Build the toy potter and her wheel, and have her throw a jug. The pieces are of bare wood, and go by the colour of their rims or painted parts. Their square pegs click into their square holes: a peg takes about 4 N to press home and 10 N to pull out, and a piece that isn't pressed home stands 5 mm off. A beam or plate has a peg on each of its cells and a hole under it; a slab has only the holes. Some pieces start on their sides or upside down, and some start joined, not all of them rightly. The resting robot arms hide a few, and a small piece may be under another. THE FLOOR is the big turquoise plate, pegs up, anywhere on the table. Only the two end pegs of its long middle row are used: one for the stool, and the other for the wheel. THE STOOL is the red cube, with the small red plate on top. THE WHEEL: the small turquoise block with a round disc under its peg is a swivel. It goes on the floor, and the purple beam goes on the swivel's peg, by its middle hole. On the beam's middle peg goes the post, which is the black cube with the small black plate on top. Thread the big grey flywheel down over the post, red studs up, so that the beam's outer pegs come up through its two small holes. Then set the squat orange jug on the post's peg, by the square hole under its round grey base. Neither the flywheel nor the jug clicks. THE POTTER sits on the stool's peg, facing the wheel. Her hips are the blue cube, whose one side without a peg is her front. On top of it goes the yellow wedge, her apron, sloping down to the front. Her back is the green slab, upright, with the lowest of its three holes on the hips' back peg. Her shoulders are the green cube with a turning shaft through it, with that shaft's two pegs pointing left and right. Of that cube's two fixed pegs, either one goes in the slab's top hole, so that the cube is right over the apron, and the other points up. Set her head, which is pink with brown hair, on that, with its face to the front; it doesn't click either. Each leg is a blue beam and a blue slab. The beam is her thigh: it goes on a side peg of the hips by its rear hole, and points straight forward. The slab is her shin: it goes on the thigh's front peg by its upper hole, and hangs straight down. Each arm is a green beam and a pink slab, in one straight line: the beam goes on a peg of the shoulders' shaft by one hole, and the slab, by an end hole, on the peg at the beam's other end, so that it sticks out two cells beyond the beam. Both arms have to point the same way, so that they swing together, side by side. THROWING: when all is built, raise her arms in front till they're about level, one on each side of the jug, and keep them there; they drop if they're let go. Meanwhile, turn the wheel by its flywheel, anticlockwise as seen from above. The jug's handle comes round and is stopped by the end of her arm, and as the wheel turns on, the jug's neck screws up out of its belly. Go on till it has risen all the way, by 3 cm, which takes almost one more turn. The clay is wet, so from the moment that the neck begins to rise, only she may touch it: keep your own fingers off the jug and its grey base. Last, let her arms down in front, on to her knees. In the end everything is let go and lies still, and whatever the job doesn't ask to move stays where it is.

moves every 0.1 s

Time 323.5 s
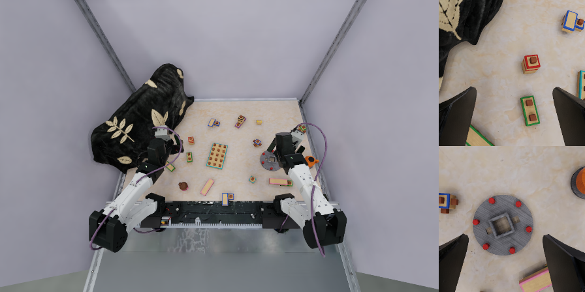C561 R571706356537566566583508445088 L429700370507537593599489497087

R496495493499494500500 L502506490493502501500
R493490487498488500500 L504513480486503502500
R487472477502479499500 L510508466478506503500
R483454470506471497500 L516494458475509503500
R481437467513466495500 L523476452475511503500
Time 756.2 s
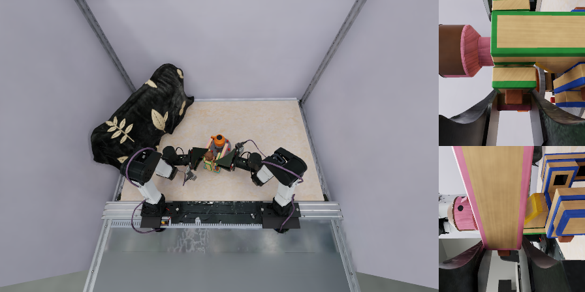C561 R484707342406500535500600500031 L474708357600500504500600502031

R495498505501503500490 L503500495500502500490
R493497507502504500490 L505500489500505500490
R492496508502504501490 L507500485500507500490
R491495509502504501490 L508500484500507500490
R492493509503504501490 L509500481499508500490
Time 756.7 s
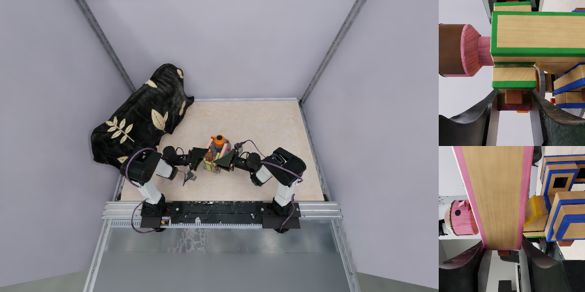C561 R483708342406501535500600500031 L474708356600500503500600502031

R493492510503505501490 L509501480499509499490
R492492511503505502490 L510501477499510499490
R492491512504505502490 L511501475500511499490
R491490513504505502490 L512501473500512499490
R491489514504505502490 L513501471500513499490
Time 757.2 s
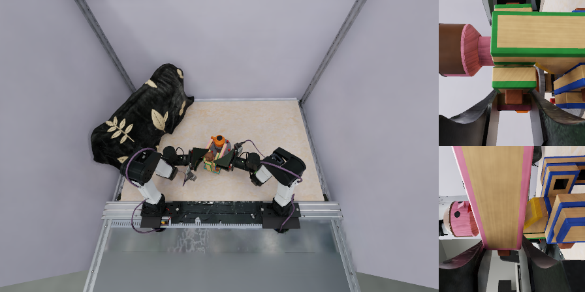C561 R483708342406501535501600500031 L475708356600500503500600501031

R491490514504505502490 L513501471500513499490
R491490514504506502490 L513500471500513499490
R492490514504506502490 L513501471500513499490
R492490514504506502490 L513501471500513499490
R492489514504506502490 L513501471500513499490
R492490514504506502490 L513500472500513499490
R492490514504506502490 L513500472500513499490
R492490514504506502490 L513501472500513499490
R492489514504506502490 L514501471500513499490
R491489514504506502490 L514501470500514499490
R491489514503507503490 L515501467500515499490
R491488514503507503490 L515501465499516499490
R490487515503508504490 L516501463499518499490
R490487515502508504490 L517501461499519499490
R490487515502508504490 L517501460499519500490
R490486515502508504490 L518501459499520500490
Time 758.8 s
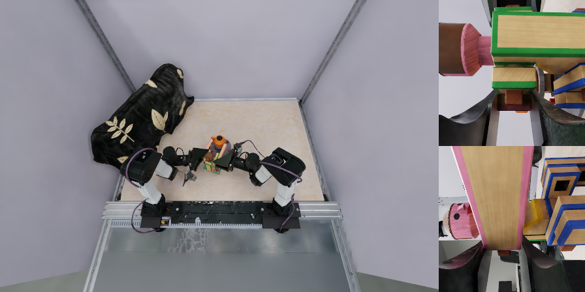C561 R482708342407501536500600499031 L475708356600500503500600500031

R491487515502508504490 L517501460499520499490
R491486515503508504490 L517501460499520499490
R491487515503508504490 L517501460499520499490
R491487515503508504490 L517501459500520499490
R491487515503508504490 L517501459500520499490
R491487515503508504490 L517501459500520499490
R491487515503508504490 L517501459500520499490
R491486515503508504490 L517501459500520499490
R492488513503507504490 L516501463500518499490
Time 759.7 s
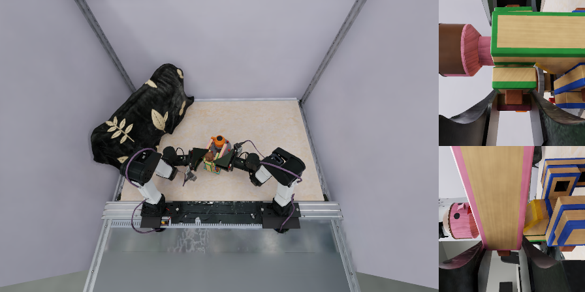C561 R482708342407501536500600499031 L475708356600500503500600500031

R493489512502506503490 L514501466500516499490
R495492509502504502490 L510501477500511500490
R497495505501503501490 L506501488500506500490
R498497503500501501490 L504501493500504500490
R500499500500500500490 L502501497500502500490
R500499500500500500518 L501501498
R500499500500500500518 L501501499500501500490
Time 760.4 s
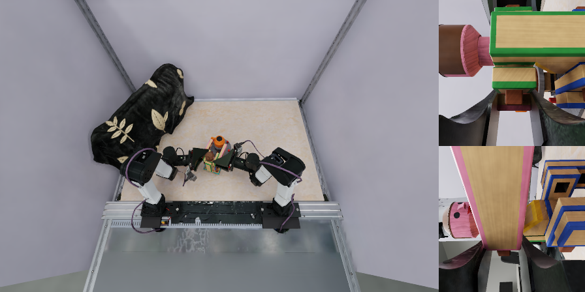C561 R482708342407501536500600499038 L475708356600500503500600500031

R500499500500500500517 L501501499
hold
R503501495499497499500
R505502489499493499500
R513503482499489497500
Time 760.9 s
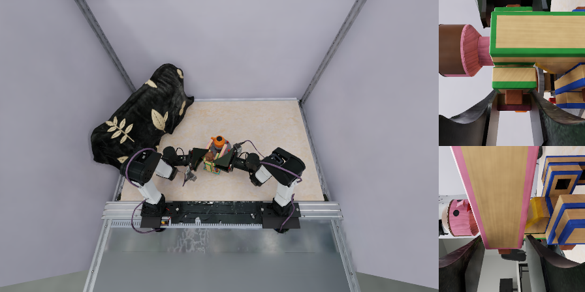C561 R482708341406501533500600499047 L475708356600500503500600500031

R520505475499485496500
R528509473505484493500
R531514472512482491500
R533521477525483488500
R534525481536483487500
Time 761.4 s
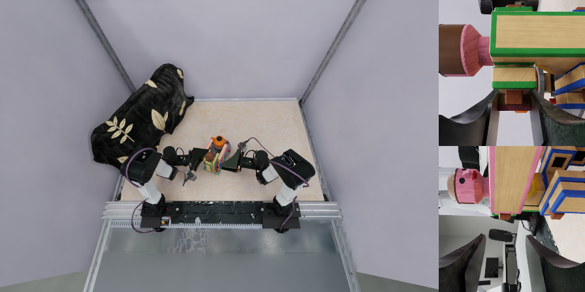C561 R491708337402502521504600509047 L475708356600500502500600500031

R536527485545483488500
R537529486549483490500
R536530489551483492500
R534531490550483494500
R524528497549483496460
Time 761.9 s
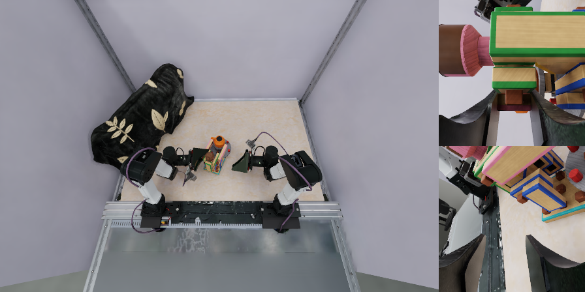C561 R506715339401505510510573567042 L475708356600500502500600500031

R516526504548484498460
R504521515548484500470
R497517523548484501500
R492511527546486502500
R490509529543488503500
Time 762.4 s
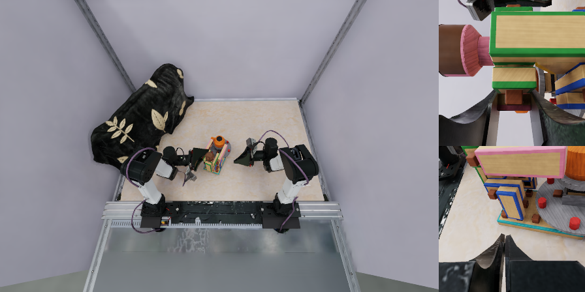C561 R508719350400505498499520598002 L475708356600500502500600500031

R486512520530491503500
R482515513518493502500
R481515503507495501500
R482512501502496500500
R488508500499498500500
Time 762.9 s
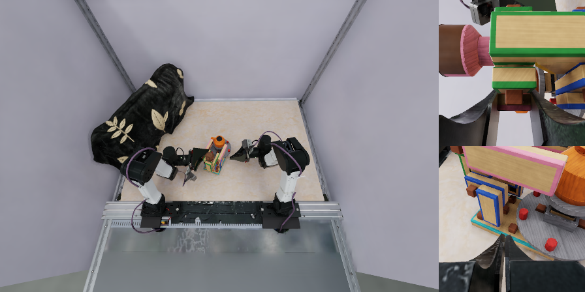C561 R503723355400504491491497600002 L475708356600500502500600500031

R492508499496499499500
R496508498495500499500
R497507497495500498500
R497506497495500498500
R497506497494500498500
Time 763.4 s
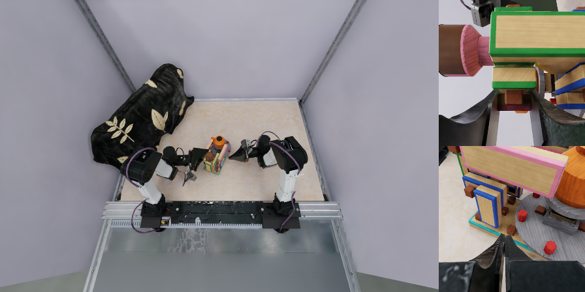C561 R502724355400503491490497600002 L475708356600500502500600500031

R497506497495500498500
R497506498495500498500
R497506497495500498500
R497506497495500498500
R497506497495500498500
R497506497495500498500
R497506497495500498500
R497506497495500498500
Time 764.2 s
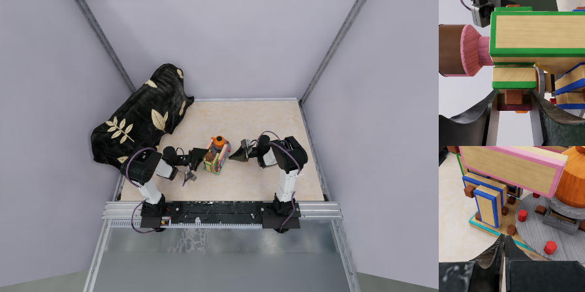C561 R502724355401503490490498600002 L475708356600500502500600500031

R497506497496500499500
R498505497496500499500
R499505498496501499500
R499505498496501499500
R499506498496500498500
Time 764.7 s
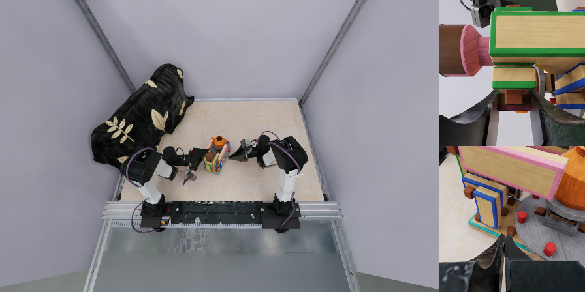C561 R501724355401503490490497599002 L475708356600500502500600500031

R499506497495500498500
R499506497495500498500
R499505497496500499500
R499504498497500499500
R499503498497500499500
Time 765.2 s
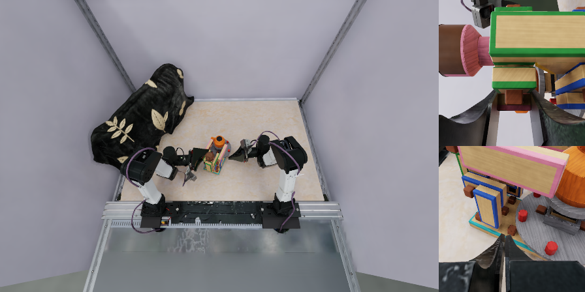C561 R501724355401504490490499600002 L475708356600500502500600500031

R499504497497500499500
R499504497496500499500
R499504497496500499500
R499504506497505498500
R500504514497510498500 L499501501
R498504523497516497500 L499501502
R495503529497521497500 L499501502
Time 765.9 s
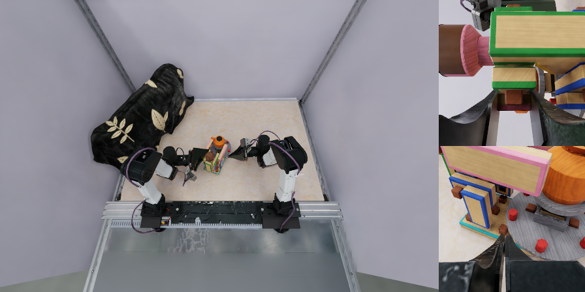C561 R501724359400505499499498600002 L475708356600500502500600500031

R490504525496520496500 L499501502
R484504518495517497500 L499501502
R487505513495514497500 L499501502
R492503512496512498500 L499501502
R502503519497514498500 L498500501
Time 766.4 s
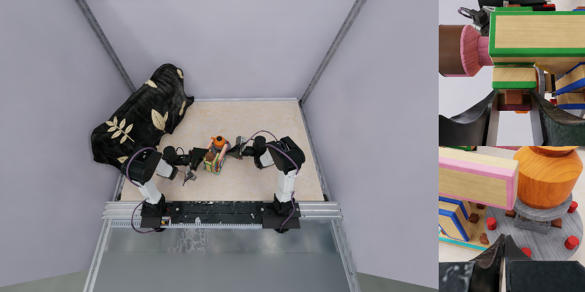C561 R497725365401508514514500599002 L475708356600500502500600500031

R507502524497517499500 L498500501
R508501527498519499500 L498500501
R508500530498522499500 L498500501
R508500523498517499500 L498500501
R508500514498511500500 L498500501
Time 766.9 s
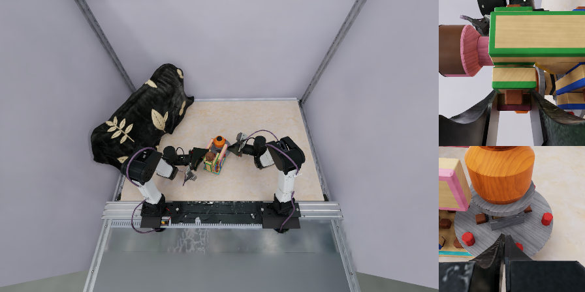C561 R499726372406510531531500595002 L475708356600500502500600500031

R512500500498499501500 L498500501
R518500490499491502500
R521500481499484502500 L498500501
R521500473499479503500
R508502460499473503500
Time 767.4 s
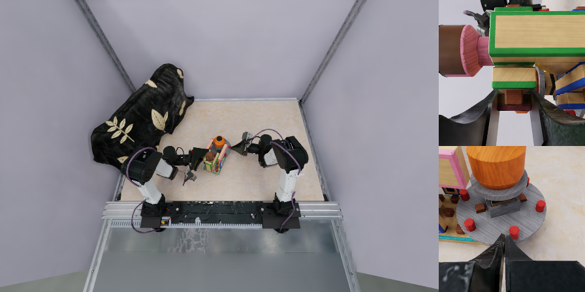C561 R506725371403508524524501597002 L475708356600500502500600500031

R498503450499469503500
R484505451499473502500
R476506458498479500500
R470506473497490498500
R469507487496500497500
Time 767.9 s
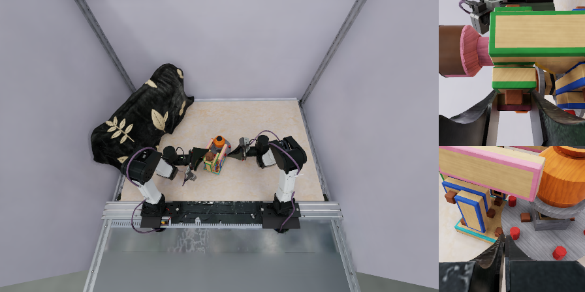C561 R500724359400505500500499600002 L475708356600500502500600500031

R476506498496506497500
R482505506496510497500
R494504512497511497500
R502504516497512498500
R510503523497514498500
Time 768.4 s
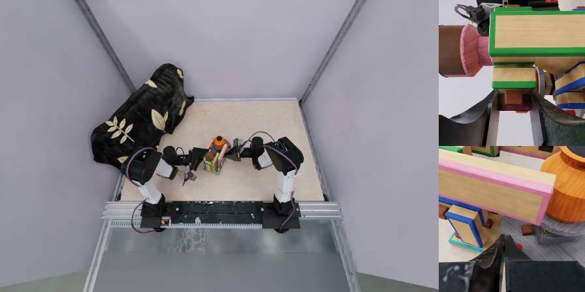C561 R493725359400508505505500600002 L475708356600500502500600500031

R514502528497517499500
R517502536498522498500
R519502544499527498500
R516501542500527498500
R511500534499523499500
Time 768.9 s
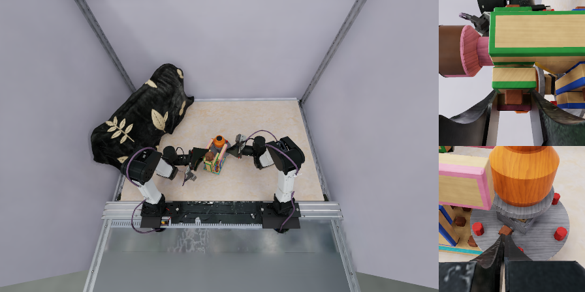C561 R497726368403510523523501597002 L475708356600500502500600500031

R512500519499513500500
R515500509499505500500
R520500496499494501500
R524501486499487502500
R519501472499479502500
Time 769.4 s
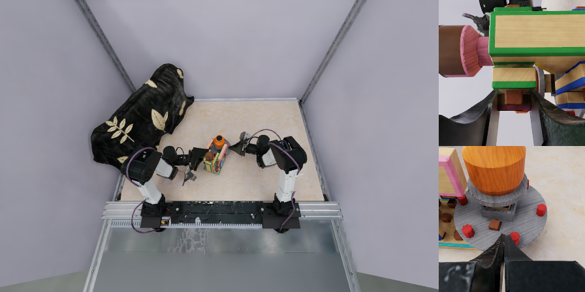C561 R503725372405509529530502595002 L475708356600500502500600500031

R512502461499473503500
R498504449499469503500
R488504442498467503500
R485505451498473502500
R483506460497480501500
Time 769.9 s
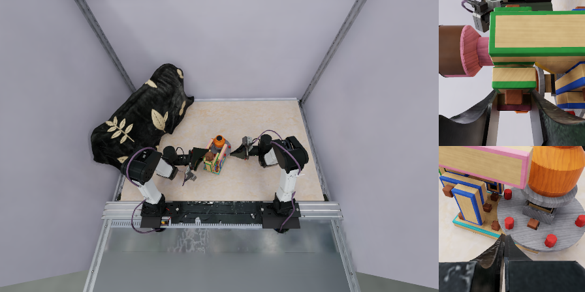C561 R503724360400504499499499600002 L475708356600500502500600500031

R489506473497487500500
R495506484496493499500
R500507489496496499500
R500506492496497499500
R500505492496497499500
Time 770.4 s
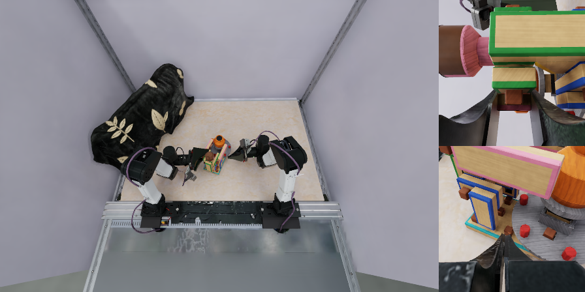C561 R501724356400504493493498600002 L475708356600500502500600500031

R500505492496497499500
R500505492496497499500
R500504493496497500500
R500503493496497500500
R500503493497498500500
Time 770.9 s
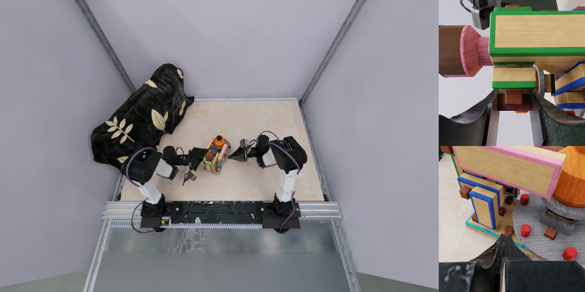C561 R501724356400504492492498600002 L475708356600500502500600500031

R500504493496498499500
R500505493496498499500
R500505493495498499500
R500505493496498499500
R500504493496498499500
R500504493496498499500
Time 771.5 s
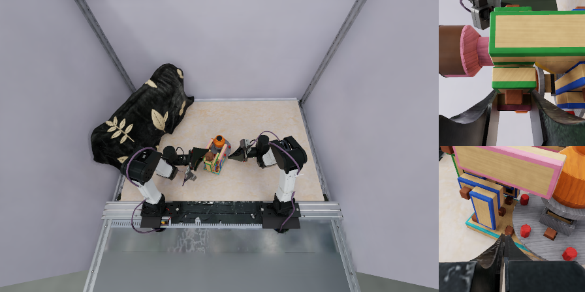C561 R501724356400504492492498600002 L475708356600500502500600500031

R500504493496498499500
R500504493496498499500
R500504493496498499500
R500503493496498499500
R500503494497498500500
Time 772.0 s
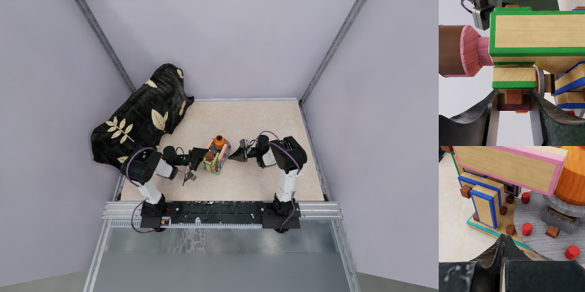C561 R501725356400504492492500600002 L475708356600500502500600500031

R500502494498498500500
R500501494
R500502494498498500500
R500502494497498500500
R497502496498500499500
R494502499498501499500
R486503502498505498500
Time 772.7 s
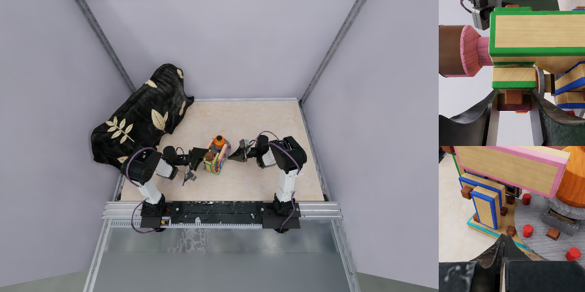C561 R500725355400505492492499600002 L475708356600500502500600500031

R480503506498509497500
R478503508498511497500
R479503510497512497500
R488503514497513498500
R496502517497513498500
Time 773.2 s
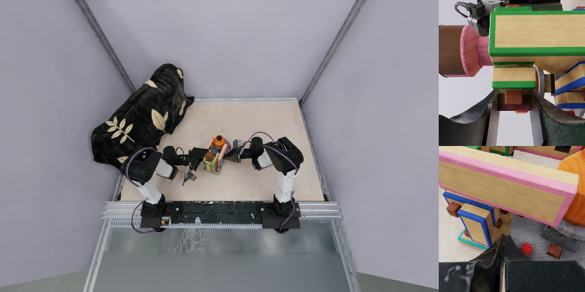C561 R493725357400508500500500600002 L475708356600500502500600500031

R506502524498515499500
R512502529498517499500
R517501536499521499500
R519501540498523499500
R518501546500528498500
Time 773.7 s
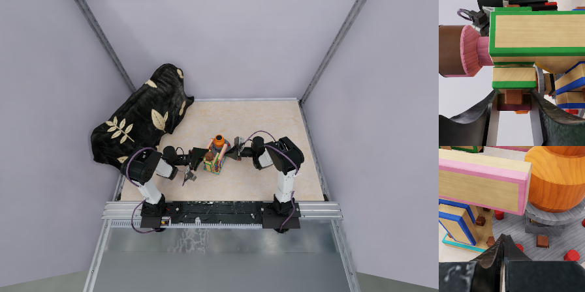C561 R496726364401509514515502599002 L475708356600500502500600500031

R516501547500530498500
R513500532500521499500
R513499519500512500500
R518498503500499502500
R522498492500490503500
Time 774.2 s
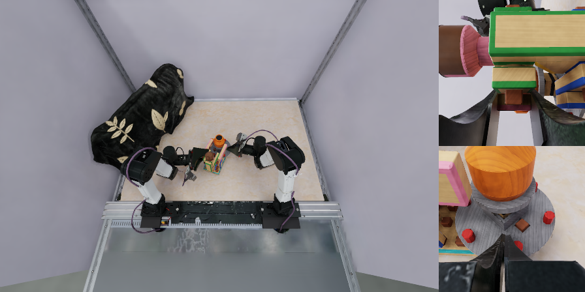C561 R500726372405511530531502595002 L475708356600500502500600500031

R523498481500483503500
R518499470500477503500
R503501458501472503500
R491502449500469503500
R480501458500477502500
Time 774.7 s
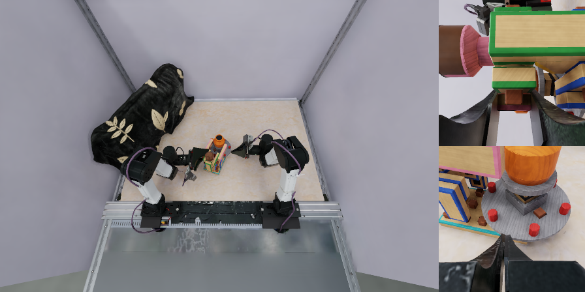C561 R505725364401506508508501600002 L475708356600500502500600500031

R472502468500485501500
R470502483499496499500
R471503497499505498500
R480504506498510497500
R487504511497511497500
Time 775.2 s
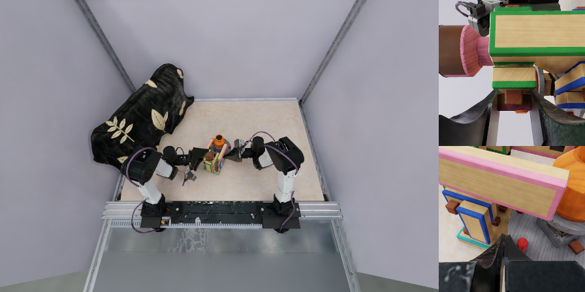C561 R494725357400507500500500600002 L475708356600500502500600500031

R498503517497512498500
R506502521498513499500
R512501528498516499500
R516501534499520499500
R517501542499525499500
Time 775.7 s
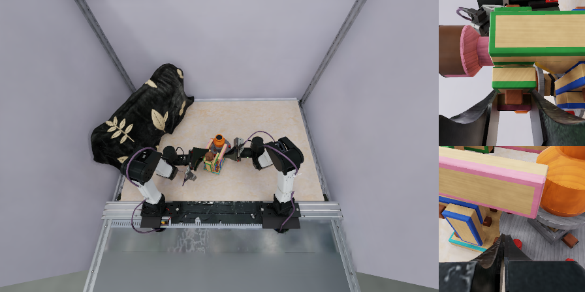C561 R494726361401509509509503600002 L475708356600500502500600500031

R519500549500530498500
R516500544501528499500
R512499534500522499500
R514499516500510500500
R517499503500499501500
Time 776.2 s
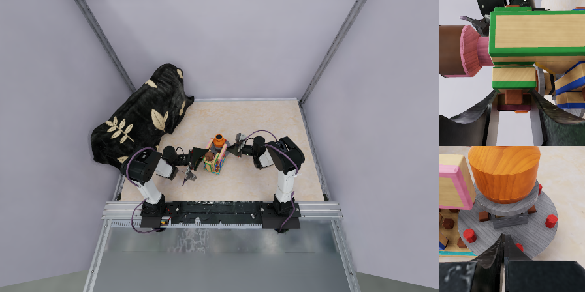C561 R499726372406511531531502595001 L475708356600500502500600500031

R522499491500490502500
R524499482500483503500
R515500468500476503500
R506501456500471504500
R493502449499469503500
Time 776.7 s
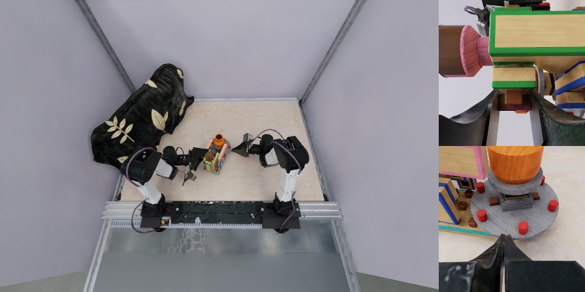C561 R506725367401507515515501599001 L475708356600500502500600500031

R485503446499469503500
R485504458498477502500
R486503470499484501500
R493503483499492501500
R497504491498496500500
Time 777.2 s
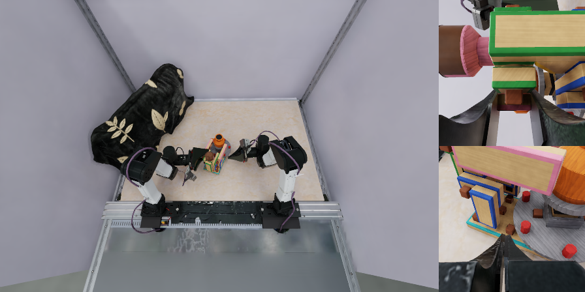C561 R501725356400504493493500600001 L475708356600500502500600500031

R499503494498497500500
R500504494497497500500
R500504494497498500500
R500504494497498500500
R500504495497498499500
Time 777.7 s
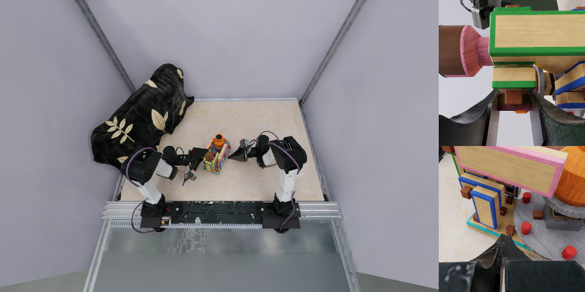C561 R501725356400504492492499600001 L475708356600500502500600500031

R500504495497498499500
R500505494496498499500
R500503495498498500500
R499502496
R499502496
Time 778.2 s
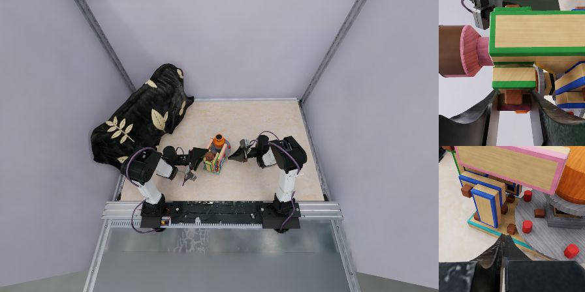C561 R501725356400504492492500600001 L475708356600500502500600500031

R500502496
R500502495498498500500
R500503495497498500500
R500503495497498500500
R500503495497498500500
R500503495497498500500
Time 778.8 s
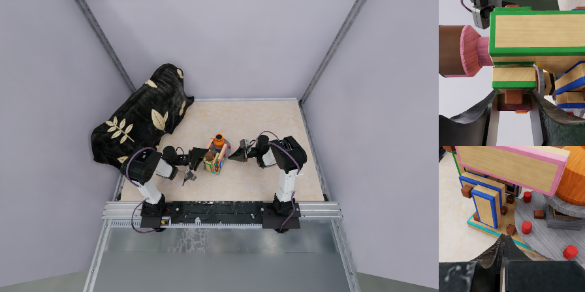C561 R501725356400504492492499600001 L475708356600500502500600500031

R500503495497498500500
R500503496497499499500
R500503496
R500503497
R500502497
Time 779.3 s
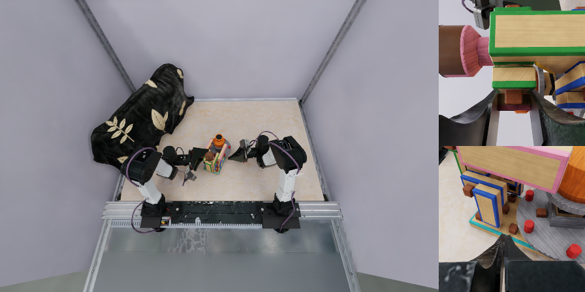C561 R501725355400504491491501600001 L475708356600500502500600500031

R499501497
R499501498
R499501498
R496500500500501500500
R493500502500502499500
R486500506500506498500
R480502510499510497500
